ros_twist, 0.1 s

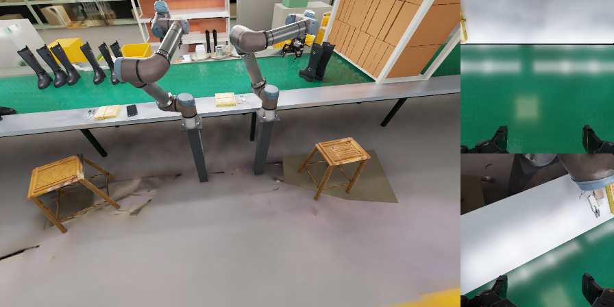R 267 -504 321, 18 18 -97, 38 89 24, 88. L 380 370 420, 47 1 -88, 0 100 2, 87. Camera -1172 142 906, 66 -8 -74, -13 -99 -2

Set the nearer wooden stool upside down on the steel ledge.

right_twist: {linear: {x: -0.199, y: -0.158, z: -0.142}, angular: {x: 0.58, y: 0.11, z: -0.44}}
right_gripper: {position: 0.088}
left_twist: {linear: {x: 0.000, y: 0.000, z: 0.000}, angular: {x: 0.00, y: 0.00, z: 0.00}}
left_gripper: {position: 0.087}
